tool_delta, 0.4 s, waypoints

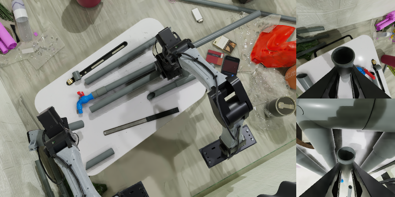R 54 1249 277, -31 95 -11, 48 5 -87, 26. L -314 1175 46, -35 92 15, -19 -23 95, 26. Camera 1285, 0 99 14, 100 0 0

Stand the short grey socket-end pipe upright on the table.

R502511518494500503474 L502512488492535526474
